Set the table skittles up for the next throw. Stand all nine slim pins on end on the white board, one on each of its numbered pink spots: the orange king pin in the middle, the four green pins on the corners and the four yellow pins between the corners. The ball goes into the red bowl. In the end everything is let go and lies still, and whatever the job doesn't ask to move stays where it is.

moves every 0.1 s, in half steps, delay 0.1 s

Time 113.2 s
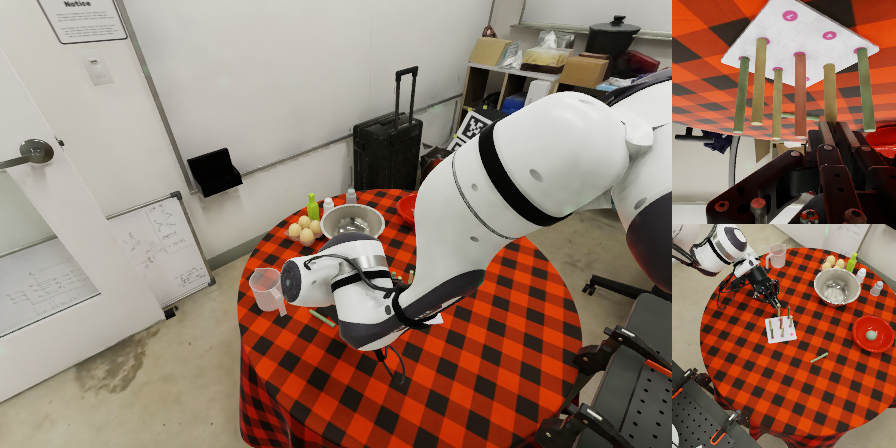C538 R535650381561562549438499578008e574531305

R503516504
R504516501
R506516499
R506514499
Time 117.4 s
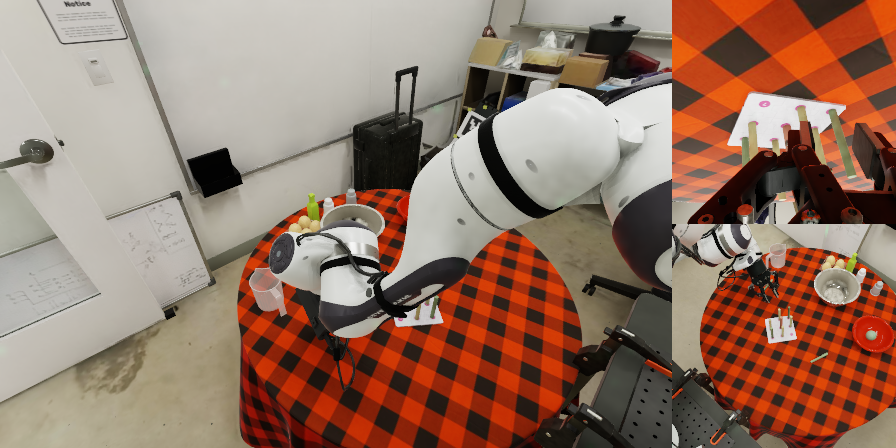C538 R520655377546581537459482590036e575532308

R471504484501532548500
R474502486503530546500
R474500486503530546500
R474500486503532546500e506462471
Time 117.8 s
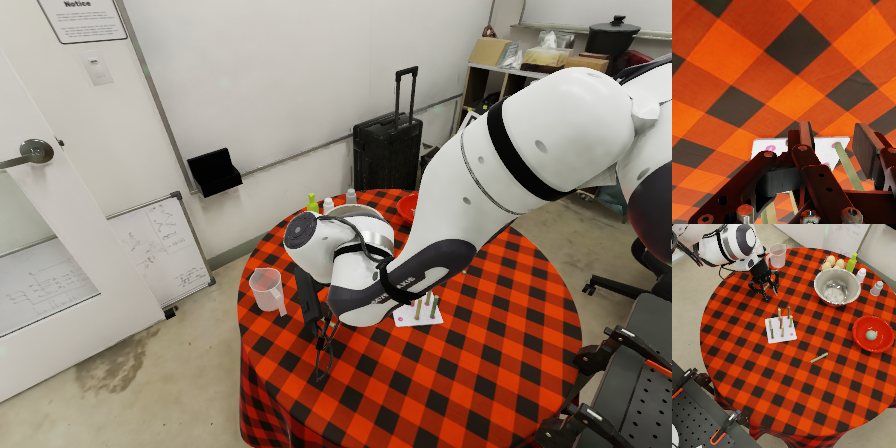C538 R514657376529591530478476594036e577527309

R476502487501532546500e503468465
R476500489503532546500
R474500488505530546514
R474500486502530544514
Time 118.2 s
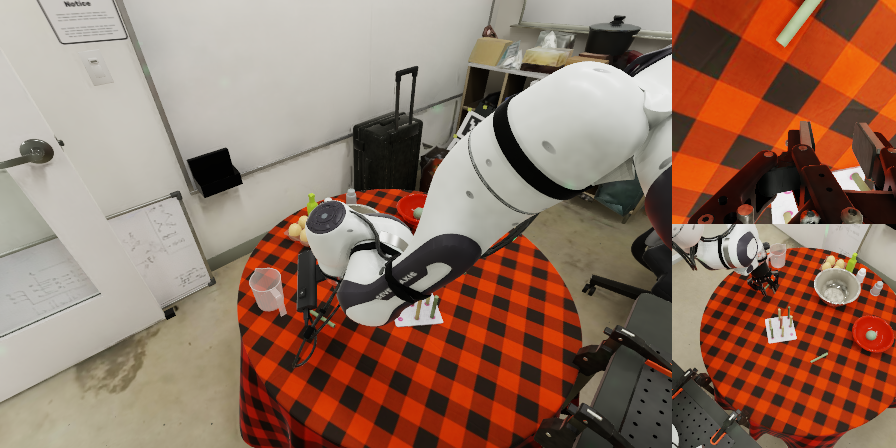C538 R508659375510596526499474596037e577524307

R476498485502532544510e498484472
R474498486501532544500e496490472
R472498486502530544500
R470498486502528544500
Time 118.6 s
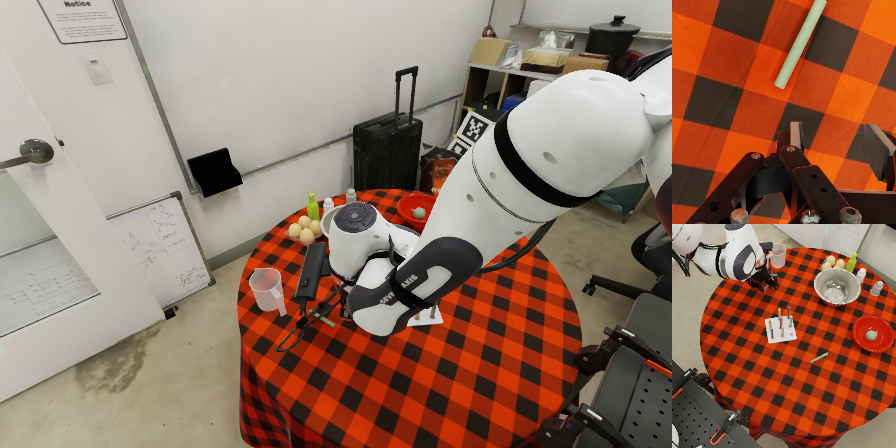C538 R503660373491596526521477595049e577523305

R470500488502528544500
R470504488501530546500e497512508
R468508491499530547500e499522522
R467512495501530546500
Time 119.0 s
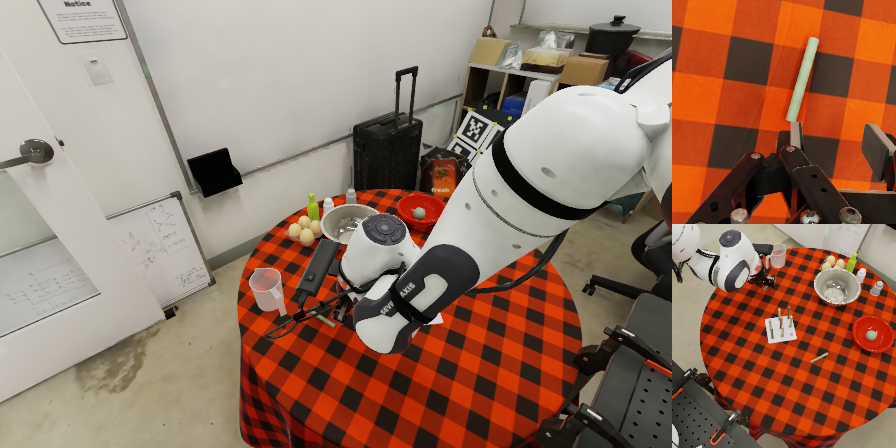C538 R498660372473592529540483590049e577524306

R465520497501528544500
R468528503501528544500
R473538506501522536500
R477542509500518528500
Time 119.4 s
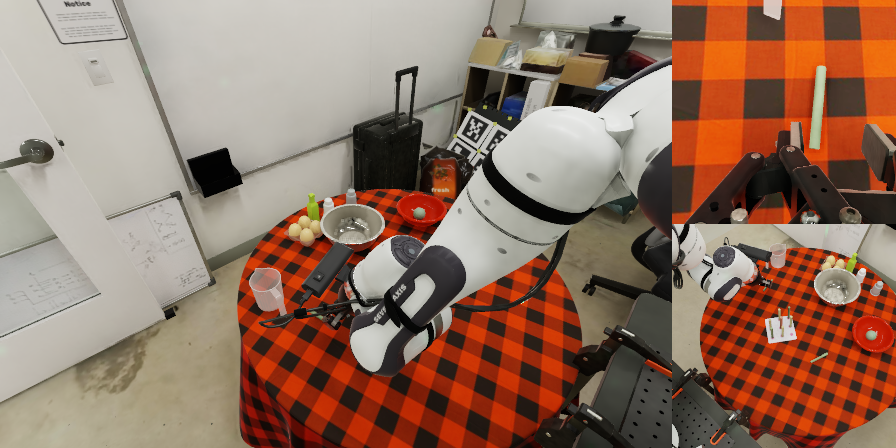C538 R493661369457584534555494584049e578528312

R475538508501512520500
R475534506500508514500
R475528506499504510500e503552532
R477526505499504506500e504546530
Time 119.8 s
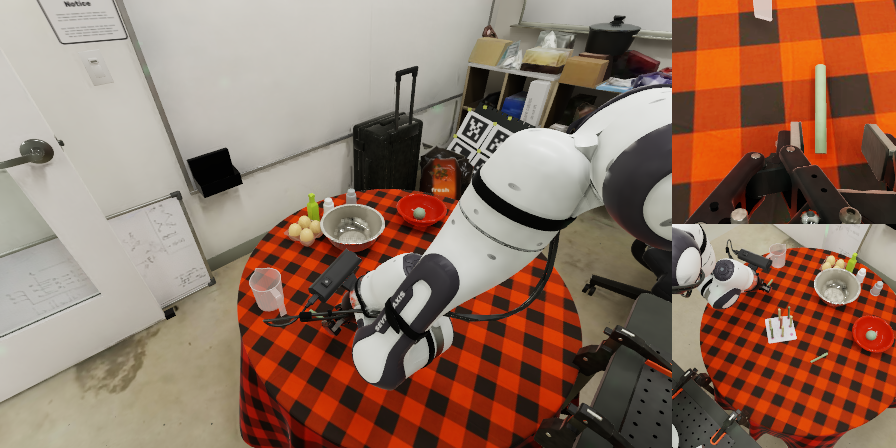C538 R493666370453580537560499580049e578534318

R481524509
R483524511
R487526510
R491528509
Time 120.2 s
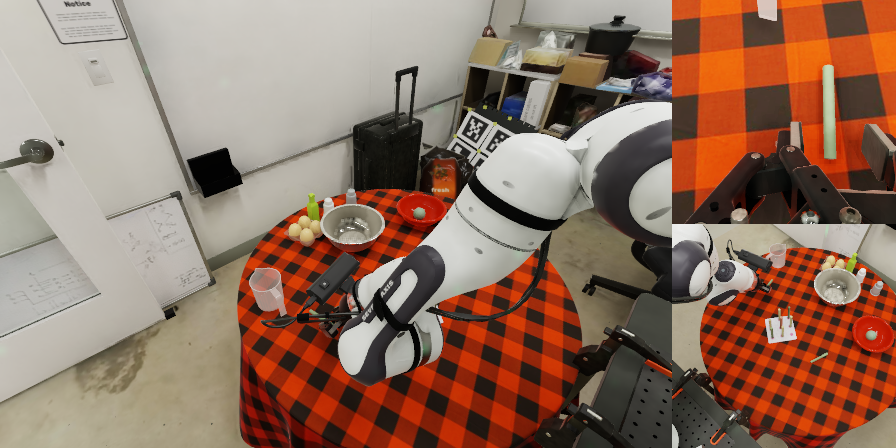C538 R491668370452580536560500580049e579537321

R493526507
R491520507
R491514507
R491510507
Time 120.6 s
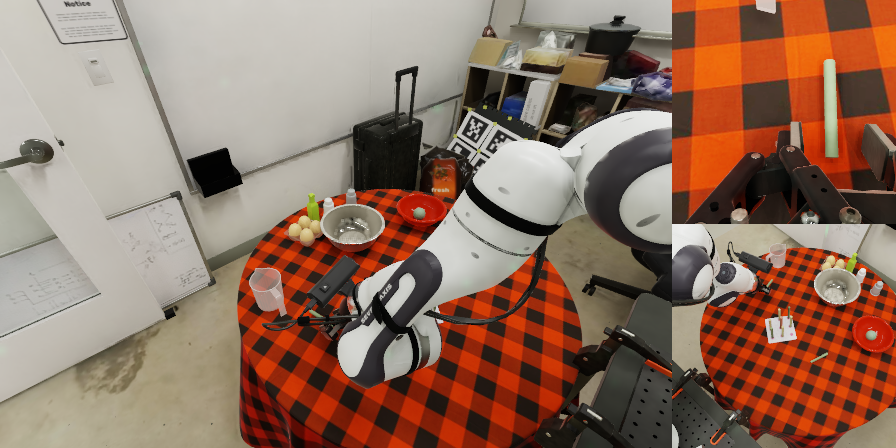C538 R491670370452580536560500580049e579539321

R491510507
R493510507
R495510507
R497508505
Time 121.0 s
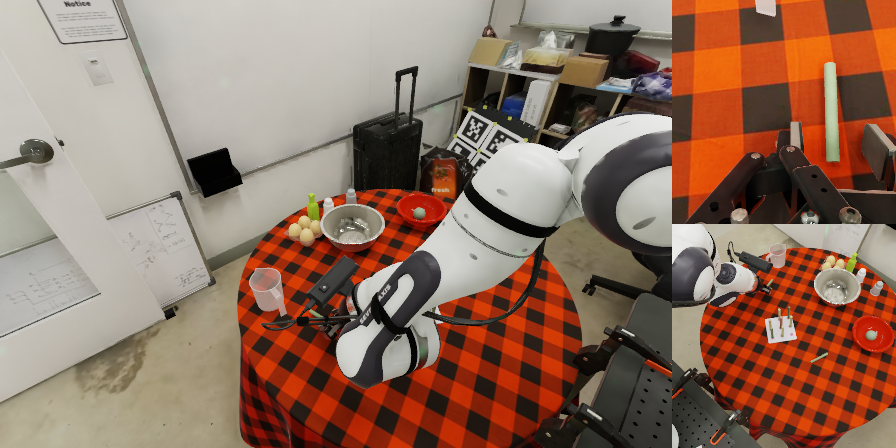C538 R491670370452580537561500580049e578540321

R496504503
hold
hold
hold
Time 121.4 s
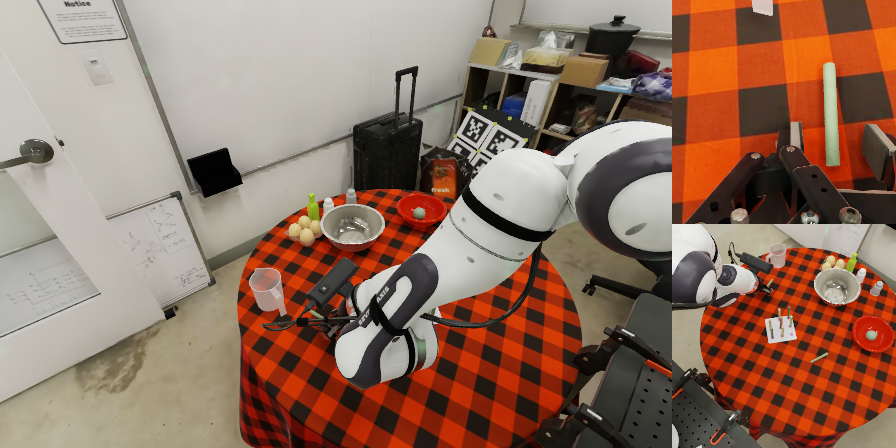C538 R490672371451579537561500579049e578542322

hold
hold
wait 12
R502500498500498500460
R502500498500498500460
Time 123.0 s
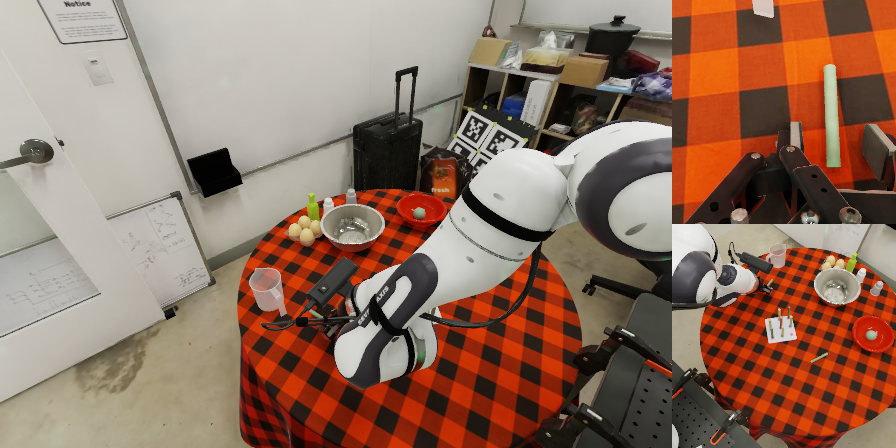C538 R490671371451579537561500579048e578542322

R502498498500500500460
R502500498500500500464
R502502498500500500474
R502502498500500500484
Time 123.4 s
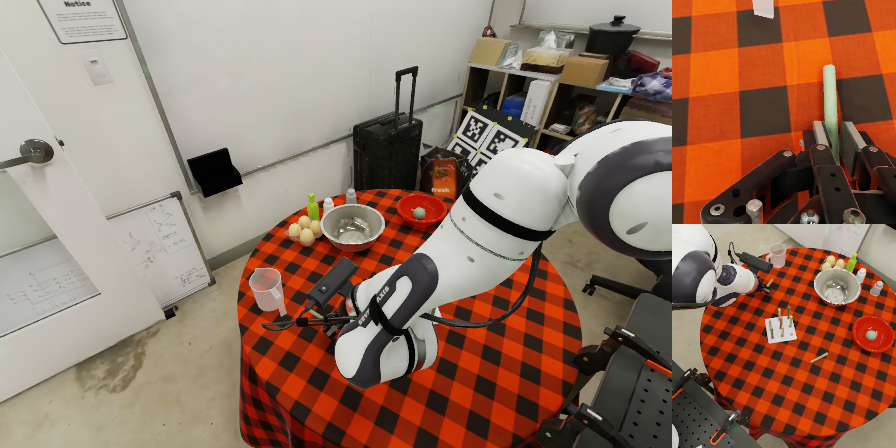C538 R490671371451579537561500579012e578542322

R500502500500500500492
R500502500500500500492
R504490497500500500492
R506480497
R511462494499494492492
R515444494500490484492
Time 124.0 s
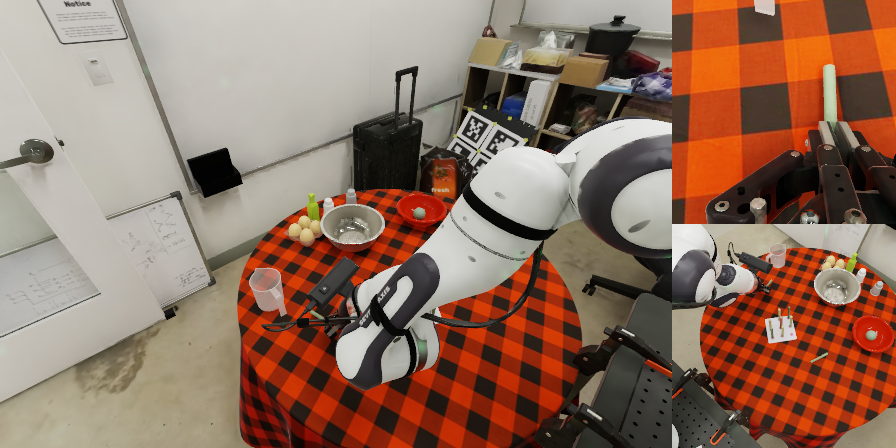C538 R491671370452579537560500580008e578540321

R519440495500482470492
R519438493500476462492
R519438489500474458492
R522444485500474458492
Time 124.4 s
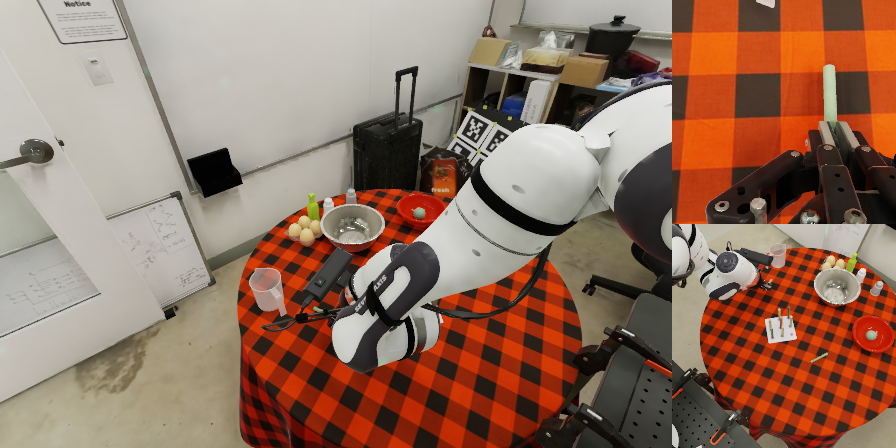C538 R494665371460586533552491585008e576531311

R530456485501474455492
R537468490501474455492
R540478496501474453492
R540480498501474453492
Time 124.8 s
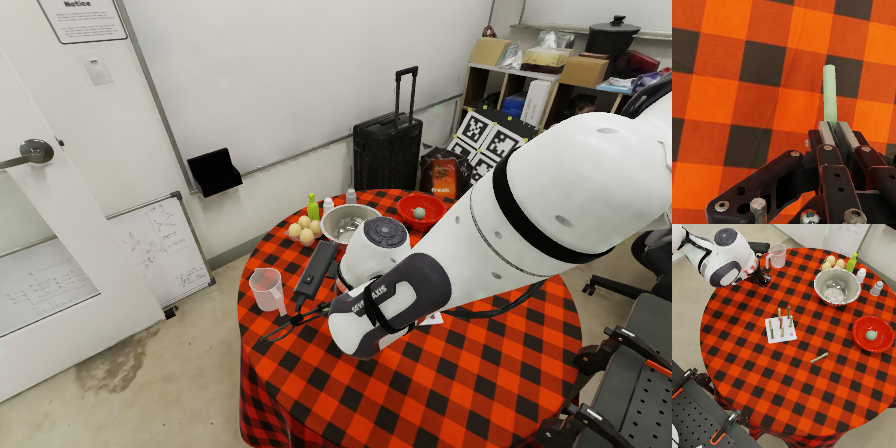C538 R498658369477593528536481591008e574525294

R538480500501474455492
R534482499501472455492e491512453
R530482498501472455492e490518457
R522482499503468455492
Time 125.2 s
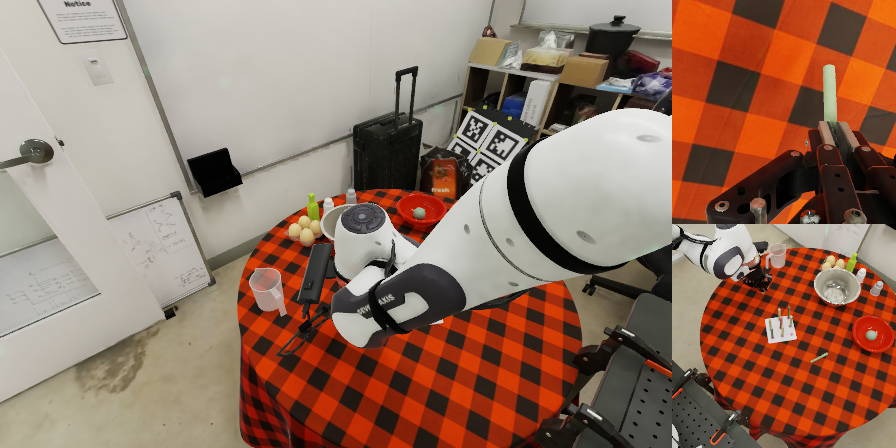C538 R507656369496597525519476595008e573523288

R517486504505466455492
R515490506505464455492
R516492510505464453492
R516492512505464453492
